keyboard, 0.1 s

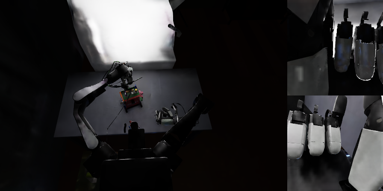R 136 1104 481, -35 63 70, 89 0 45, 34, tips 39 104 71, 42 44 77, 24 76 9, 40 74 -4, 55 72 -17. L -89 1005 655, 56 77 -31, -7 42 91, 0, tips 33 -83 68, 32 -56 70, 19 -71 12, 33 -72 -1, 47 -71 -13. Camera 1194, 1 88 48, 100 -1 0

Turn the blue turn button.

R> z6 L> d3 f4 s1 k1 q1 l1
